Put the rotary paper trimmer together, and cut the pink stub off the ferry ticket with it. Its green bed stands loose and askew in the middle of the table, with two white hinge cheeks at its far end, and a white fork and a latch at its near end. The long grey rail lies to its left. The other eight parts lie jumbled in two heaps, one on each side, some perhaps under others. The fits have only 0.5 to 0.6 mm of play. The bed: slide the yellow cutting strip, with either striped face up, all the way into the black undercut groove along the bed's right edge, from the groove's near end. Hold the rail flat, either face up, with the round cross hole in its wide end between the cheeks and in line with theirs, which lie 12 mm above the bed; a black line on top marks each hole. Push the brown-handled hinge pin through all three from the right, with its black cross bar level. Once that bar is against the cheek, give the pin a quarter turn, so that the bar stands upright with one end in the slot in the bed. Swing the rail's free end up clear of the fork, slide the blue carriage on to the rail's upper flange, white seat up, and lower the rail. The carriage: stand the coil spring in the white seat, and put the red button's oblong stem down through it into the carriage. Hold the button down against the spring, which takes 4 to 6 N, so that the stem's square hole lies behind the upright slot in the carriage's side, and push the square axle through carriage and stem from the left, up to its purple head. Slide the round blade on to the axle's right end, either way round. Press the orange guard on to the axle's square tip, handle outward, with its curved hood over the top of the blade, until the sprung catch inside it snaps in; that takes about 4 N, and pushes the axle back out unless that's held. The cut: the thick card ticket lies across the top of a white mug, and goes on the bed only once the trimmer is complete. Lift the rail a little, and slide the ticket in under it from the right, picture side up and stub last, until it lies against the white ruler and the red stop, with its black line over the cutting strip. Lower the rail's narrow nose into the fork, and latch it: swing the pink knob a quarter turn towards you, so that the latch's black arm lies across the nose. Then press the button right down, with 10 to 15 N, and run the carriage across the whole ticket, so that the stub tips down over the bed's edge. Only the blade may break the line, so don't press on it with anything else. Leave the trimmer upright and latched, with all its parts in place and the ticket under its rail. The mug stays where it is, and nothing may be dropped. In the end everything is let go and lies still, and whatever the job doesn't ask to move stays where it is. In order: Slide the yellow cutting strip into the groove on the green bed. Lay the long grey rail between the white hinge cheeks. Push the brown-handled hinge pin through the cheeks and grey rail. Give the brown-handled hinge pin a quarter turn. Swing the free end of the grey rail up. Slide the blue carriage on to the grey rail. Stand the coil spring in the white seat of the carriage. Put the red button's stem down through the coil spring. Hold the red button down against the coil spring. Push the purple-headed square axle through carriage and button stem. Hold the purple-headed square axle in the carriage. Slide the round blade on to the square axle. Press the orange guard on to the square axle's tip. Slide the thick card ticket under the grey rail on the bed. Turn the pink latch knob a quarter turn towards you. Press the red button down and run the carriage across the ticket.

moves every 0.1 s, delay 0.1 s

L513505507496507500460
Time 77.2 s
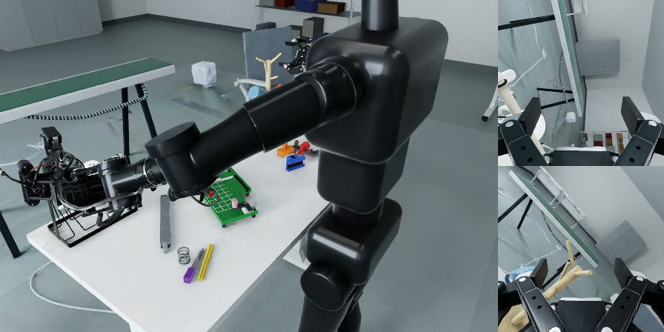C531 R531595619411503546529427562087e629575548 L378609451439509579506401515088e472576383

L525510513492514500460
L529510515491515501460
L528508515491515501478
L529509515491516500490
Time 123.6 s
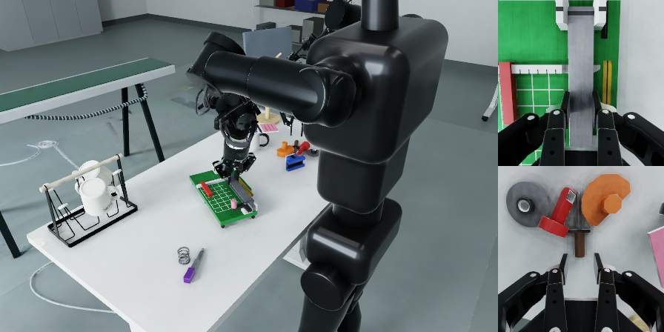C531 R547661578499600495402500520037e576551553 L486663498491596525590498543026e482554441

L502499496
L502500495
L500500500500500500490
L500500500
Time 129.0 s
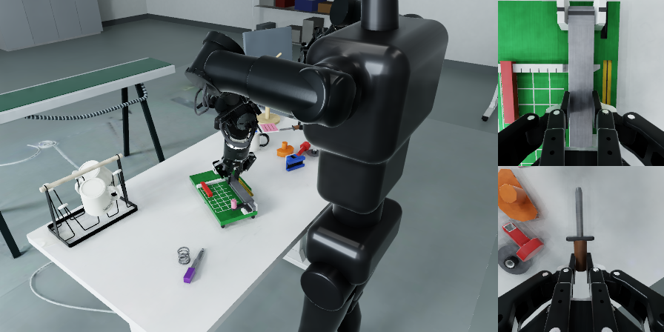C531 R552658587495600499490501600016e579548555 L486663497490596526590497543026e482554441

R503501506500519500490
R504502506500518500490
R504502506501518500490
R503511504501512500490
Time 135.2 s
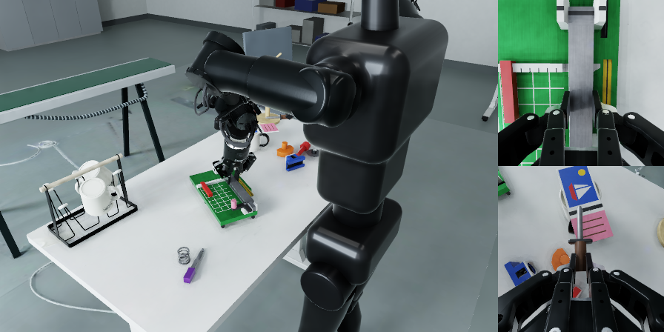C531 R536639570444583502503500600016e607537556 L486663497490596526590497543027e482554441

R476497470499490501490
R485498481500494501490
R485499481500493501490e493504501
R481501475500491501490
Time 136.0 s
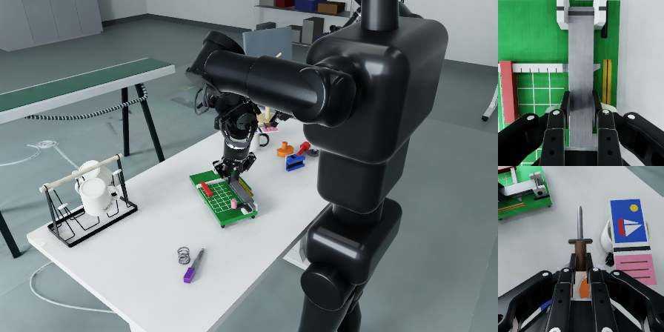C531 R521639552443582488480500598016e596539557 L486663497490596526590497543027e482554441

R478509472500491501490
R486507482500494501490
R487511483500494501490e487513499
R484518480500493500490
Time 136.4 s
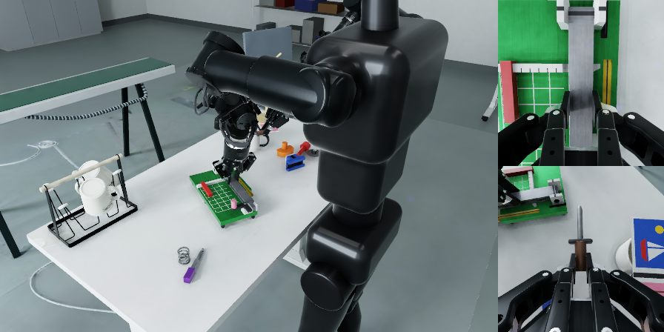C531 R513642543444581482470500595016e588542556 L486663497490596526590497543027e482554441

R482521476499492500490
R488513484500494501490
R490514487500495501490
R488517487500496501490
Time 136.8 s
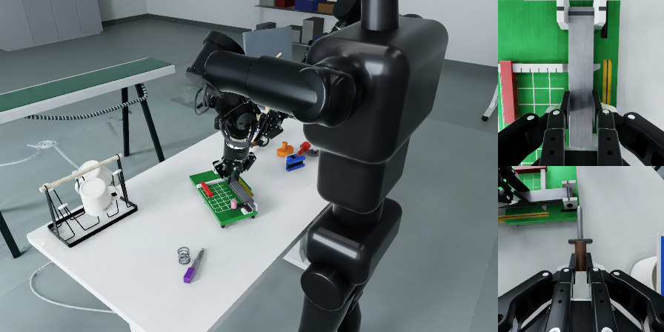C531 R507649536445580477461499592016e581549555 L486663497490596526590497543027e482554441

R489518485500496500490
R491514488500496500490
R493511491500497500490
R496510495
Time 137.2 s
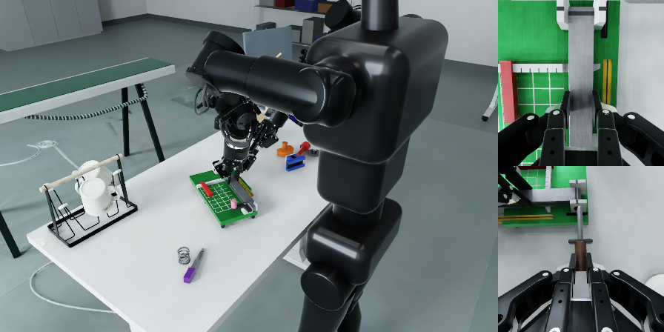C531 R503655531446580474456499590016e575554553 L486663497490596526590497543027e482554441

R497509497
R498508499
R498507499
R499507499500499501490
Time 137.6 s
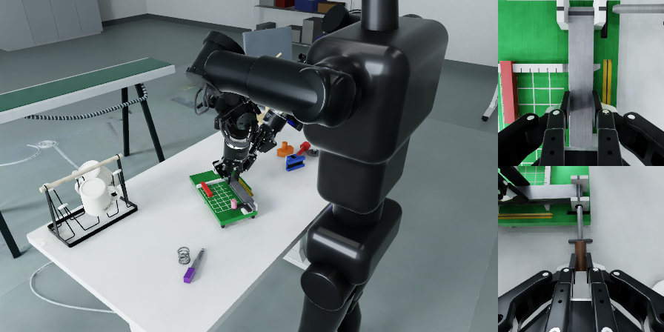C531 R502659531446580474455499590016e573557552 L486663497490596526590497543027e482554441

R499507498
R499507499
R499504499
hold
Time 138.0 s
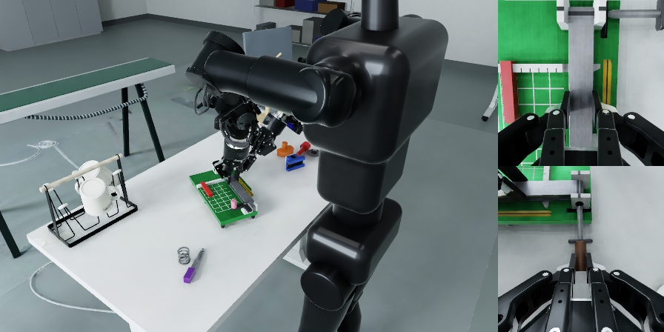C531 R502661530446580474455499589016e572560552 L486663497490596526590497543027e482554441

hold
hold
R498500499
R497500498
R496500497
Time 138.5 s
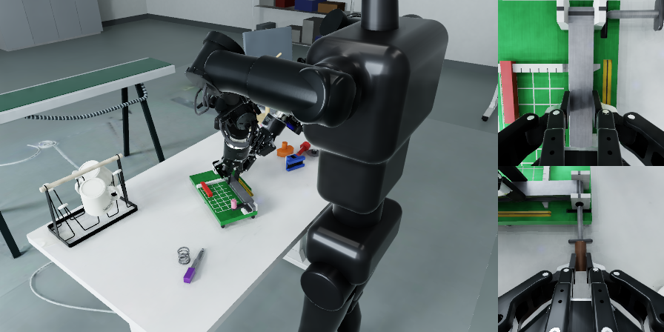C531 R501661530446580473455499589016e572560551 L486663497490596526590497543027e482554441

R496500498
R496500498
R496500498
R496500498
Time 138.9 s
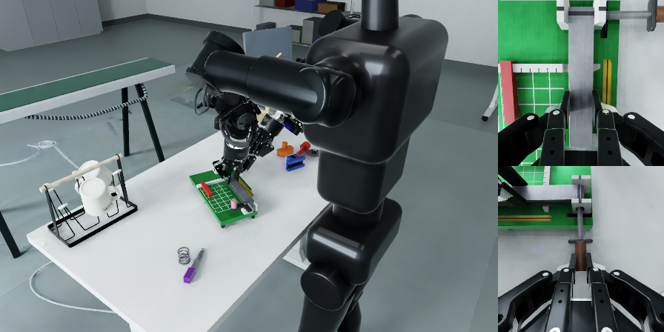C531 R500661529446580473455499589016e571560551 L486663497490596526590497543027e482554441

R496500498
R496500498
R496500498
R496500498
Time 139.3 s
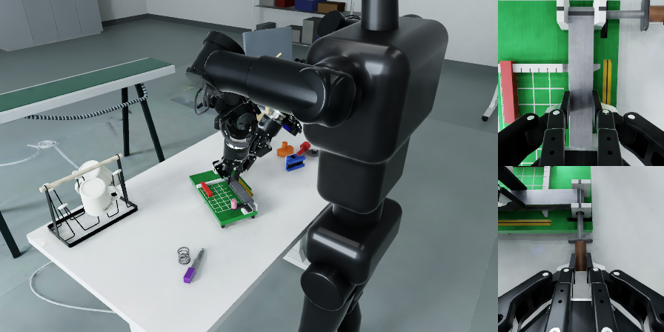C531 R498661528446580473455499589016e570561550 L486663497490596526590497543027e482554441

R495500498
R495500498
R495499498
R496500498
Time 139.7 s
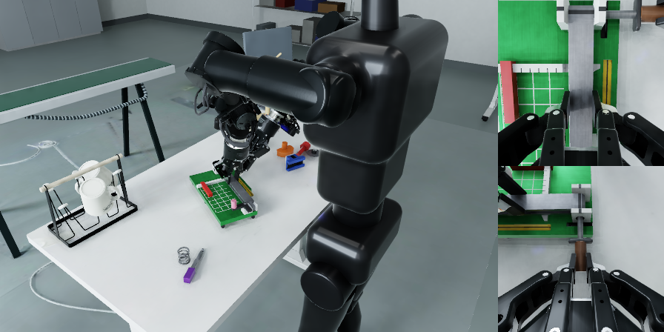C531 R496661527446580473454499589016e568561549 L486663497490596526590497543027e482554441

R496500498
R496500498
R495500498
R495500498
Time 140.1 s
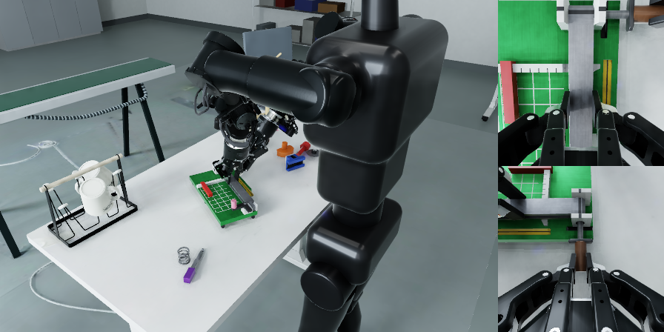C531 R494661526446580473454499589016e567562549 L486663497490596526590497543027e482554441

R496499498
R496499498
R495500498
R495500498
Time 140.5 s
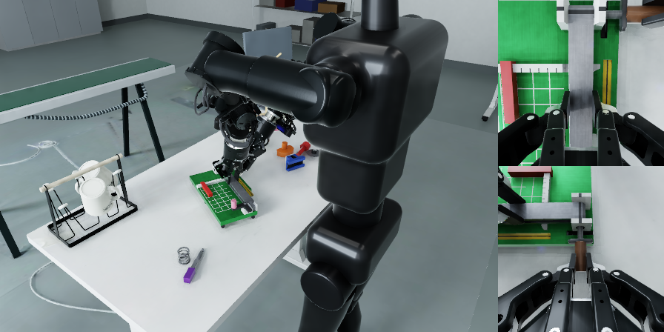C531 R493661526446580473454499589016e566562548 L486663497490596526590497543027e482554441

R496500498
R496499498
R495499498
R495500498
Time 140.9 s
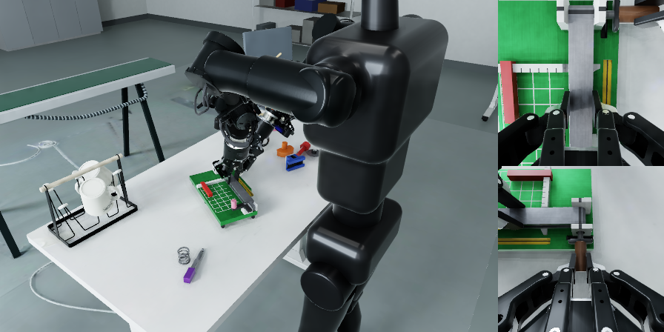C531 R491661525446580473455499589016e565562547 L486663497490596526590497543027e482554441

R495500498
R495499498
R495499498
R495500498
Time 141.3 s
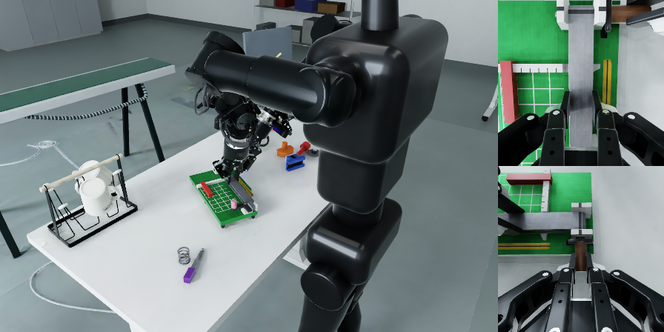C531 R489661524446580473454499589016e564563546 L486663497490596526590497543027e482554441

R495500498
R494499498
R500500500
R500500500
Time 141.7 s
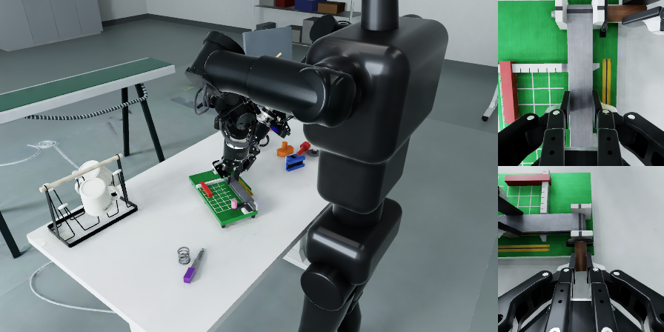C531 R488661524446580473454499589016e563563545 L486663497490596526590498543027e482554441

hold
hold
hold
R500499500500500499506
hold
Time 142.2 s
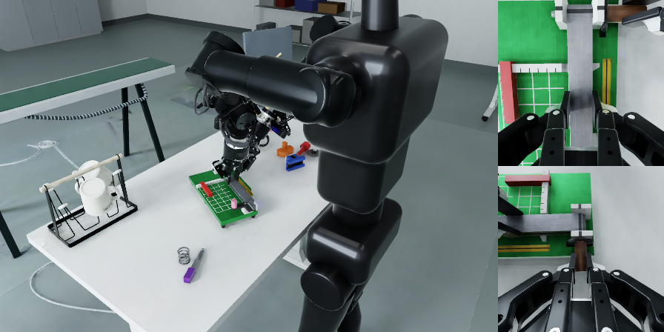C531 R488661524446580473455499589016e563563545 L486663497490596526590498543027e482554441

R500499500502500501500
R500500500505500503500
R500499499508500504500
R500499499511500506500
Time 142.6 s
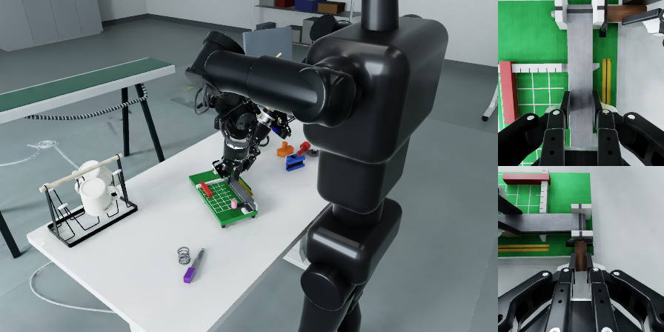C531 R488661524444580478455494589016e563563545 L486663497490596526590498543027e482554441

R500499499513499507500
R500499499514499507500
R500499499515500508500
R500499499515500508500
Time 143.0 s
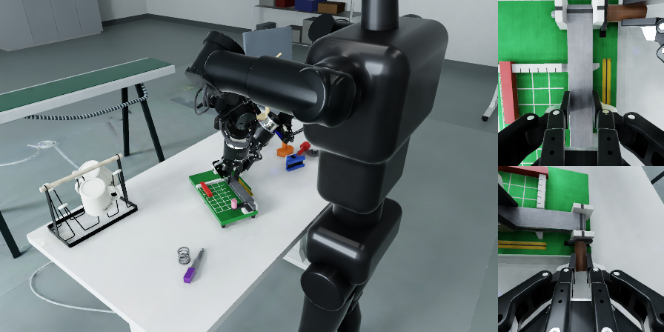C531 R488661524437577493456472585016e562563544 L486663497490596526590498543027e482554441

R501500498514499508500
R501500499514499508500
R500500499515500507500e500519495
R500500498515500507500e511529500
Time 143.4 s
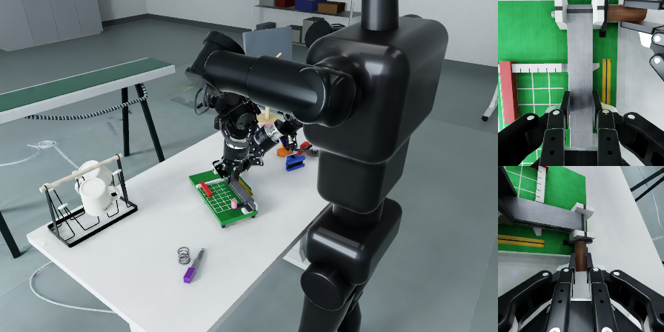C531 R488662524428569509460449576016e561568542 L486663497490596526590497543027e482554441

R500499498512500507500
R501500499511501507500
R501500499507502506500e536543499
R501500499504502504500
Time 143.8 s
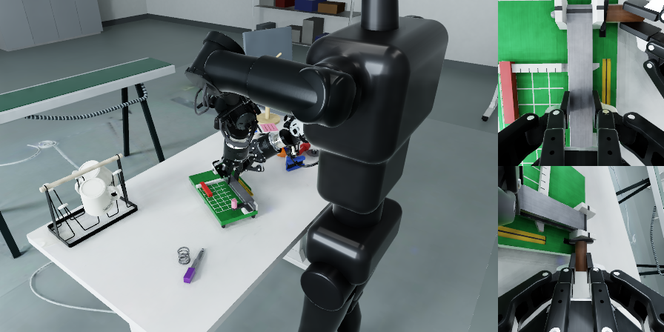C531 R488662523422559521465431564016e571583542 L486663497490596526590497543027e482554441

R500499499502500502514
R500499499501500501505
hold
hold
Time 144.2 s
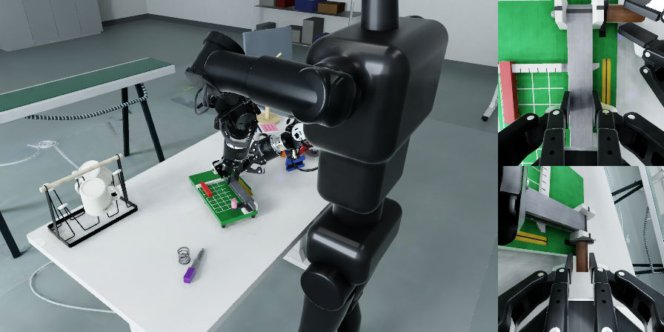C531 R489662523421557523467429562023e575589541 L486663497490596526590497543027e482554441

hold
hold
hold
R502500501
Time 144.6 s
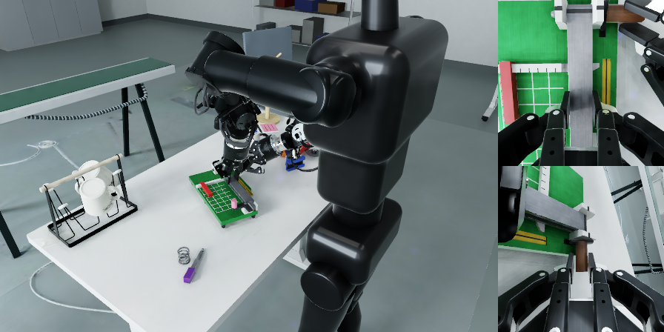C531 R489662523421556524468429562022e575589541 L486663497490596526590497543027e482554441

R504500502
R503500502499500499513e510505502
R501500501500500500513e508505500
R501501501500501500508
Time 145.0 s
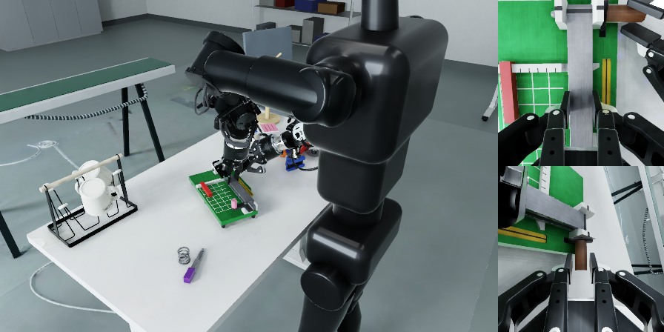C531 R489662523421556523467428562029e577590541 L486663497490596526590497543027e482554441

hold
hold
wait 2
R501500500493500496500
R501500500487500493500
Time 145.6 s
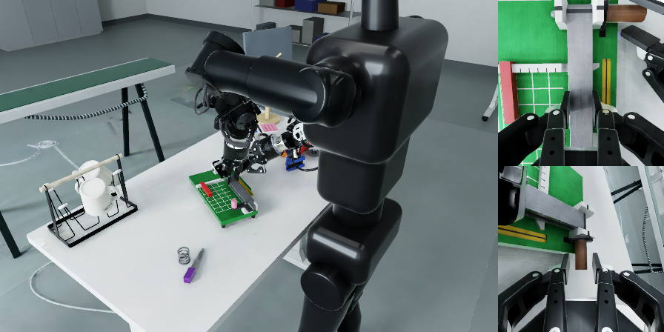C531 R490662523422558522466430564033e577589542 L486663497490596526590497543027e482554441

R497495502485500493500
R498497501485500493500e506489511
R497496502485500493500e506490509
R499497502484501492500
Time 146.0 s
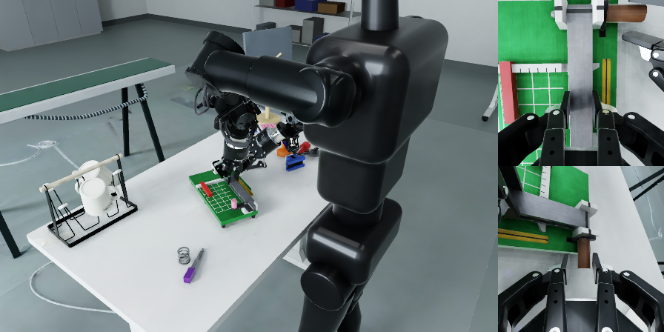C531 R490662523429570507459451577033e579584546 L486663497490596526590497543027e482554441

R497496504485501493500
R497497503486501493500
R497498503486501493500
R497497503485500493500
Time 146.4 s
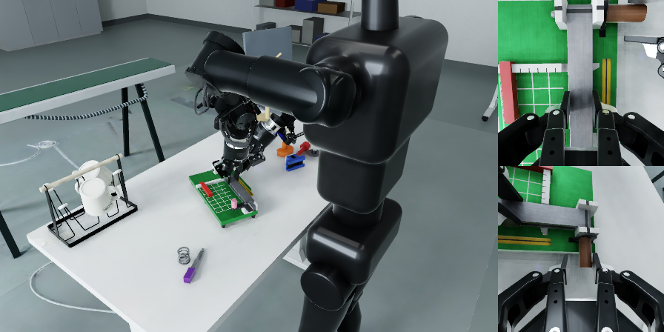C531 R490662523438578490455475586033e579580548 L486663497490596526590497543027e482554441

R498497504485500493500
R497497505486501493500
R497498503492501496477
R496498501498500500477
